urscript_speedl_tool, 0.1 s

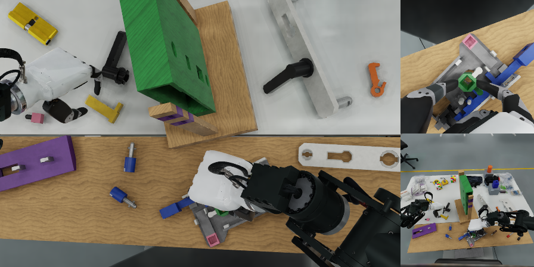R -136 813 -54, -5 94 -35, -94 8 34, 23, tips -3 114 204, -4 158 210, -13 120 143, -34 125 144, -52 130 146. L -377 831 133, 13 95 -27, 53 17 83, 31, tips 11 109 206, 12 161 211, 20 119 144, 41 125 145, 59 131 146. Camera 859, -21 97 8, 98 21 0

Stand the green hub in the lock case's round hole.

speedl(in_tool([-0.003, 0.002, 0.000, 0.00, 0.00, 0.00]), a=5) # right
rq_move(255) # right
set_thumb([0.000, 0.000, 0.000]) # right
set_index([0.000, 0.000, 0.000]) # right
set_middle([0.000, 0.000, 0.000]) # right
set_ring([0.000, 0.000, 0.000]) # right
set_little([0.000, 0.000, 0.000]) # right
speedl(in_tool([0.000, 0.000, 0.000, 0.00, 0.00, 0.00]), a=5) # left
rq_move(188) # left
set_thumb([0.000, 0.000, 0.000]) # left
set_index([0.000, 0.000, 0.000]) # left
set_middle([0.000, 0.000, 0.000]) # left
set_ring([0.000, 0.000, 0.000]) # left
set_little([0.000, 0.000, 0.000]) # left
